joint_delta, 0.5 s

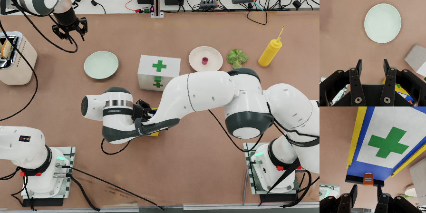R joints 77 48 7 -67 -22 73 -21, 165 16 159, 18 -67 -72, 96 27 -1, 40. L joints -2 -11 -16 -123 -3 113 -37, 468 356 329, 0 0 -100, 33 -94 0, 49. Camera -231 7 1070, 44 -1 -90, -3 -100 0

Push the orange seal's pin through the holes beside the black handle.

R499474493606536460483499 L500500500500500500500501
